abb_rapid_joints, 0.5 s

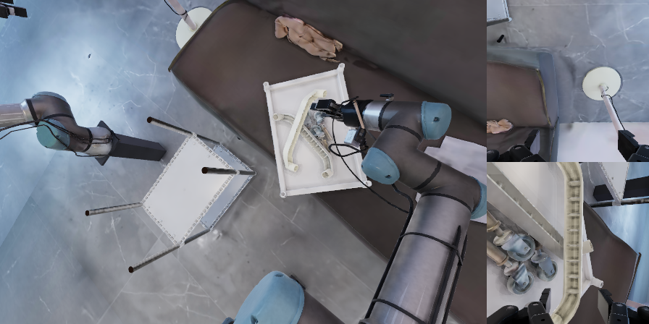R joints 96 -38 69 -109 -39 -20, 697 -159 150, -20 76 -62, -25 57 78, 57. L joints 73 -126 111 -102 -82 -16, 372 637 522, 47 0 -88, -2 100 -1, 88. Camera 515 -282 875, -15 28 -95, 62 -72 -31
T_ROB_R: MoveAbsJ [95.8,-38.3,68.5,-108.8,-39.3,-19.5], vmax, fine, tool0;
T_ROB_R: g_MoveTo 56.5;
T_ROB_L: MoveAbsJ [72.9,-126.3,111.1,-102.1,-82.2,-16.4], vmax, fine, tool0;
T_ROB_L: g_MoveTo 87.6;

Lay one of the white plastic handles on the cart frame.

T_ROB_R: MoveAbsJ [97.2,-38.2,71.6,-113.3,-39.1,-17.2], vmax, fine, tool0;
T_ROB_R: g_MoveTo 56.2;
